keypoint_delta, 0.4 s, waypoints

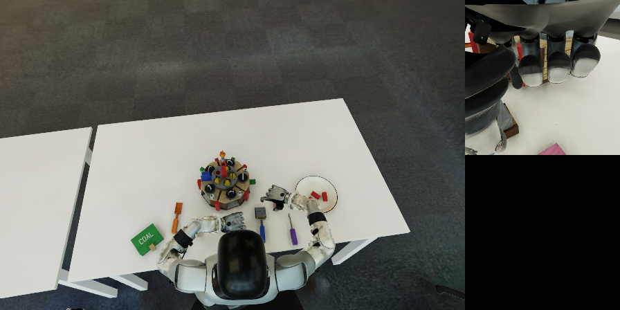R 135 1064 457, -17 99 -1, 80 13 -59, 50, tips -15 -66 138, -16 -129 135, 2 -82 86, 16 -84 82, 28 -86 76. L -12 1056 367, 1 98 19, 100 -1 3, 51, tips 13 65 138, 10 130 135, 17 82 84, 30 83 78, 44 87 71. Camera 1121, -2 83 56, 100 2 0

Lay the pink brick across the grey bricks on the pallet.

R554509513481488517436488468i500500500m500500500r500500500 L500500500504500500495500500t500501500i500499500r500500500
